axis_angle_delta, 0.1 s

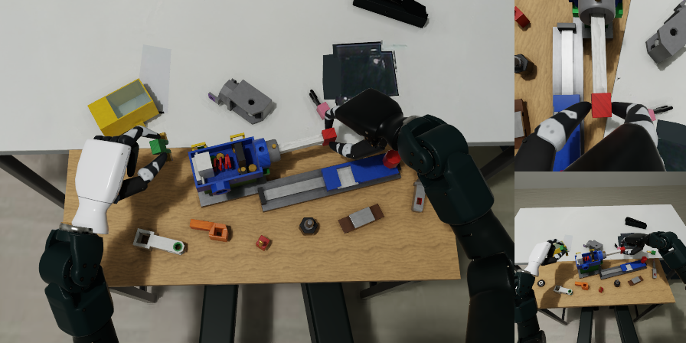R 520 -84 118, -6 49 -87, 97 24 6, 16, tips 7 76 187, 23 116 185, 7 87 132, -14 98 127, -34 112 121. L 469 197 203, 52 -79 -32, 82 36 46, 22, tips 11 103 181, 1 134 195, 15 94 146, 37 102 140, 57 114 131. Camera 180 39 1017, 29 0 -96, 1 -100 0

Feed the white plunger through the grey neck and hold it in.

right position: -0.3 0.9 -0.1; rotation: 0.34 0.44 0.84 1.2; gripper: 0.0; thumb: 0.0 0.0 0.0; index: 0.0 0.0 0.0; ring: 0.0 0.0 0.0
left position: 0.0 0.0 0.0; rotation: -0.86 -0.22 0.46 0.1; gripper: 0.0; thumb: 0.0 0.0 0.0; index: 0.0 0.0 0.0
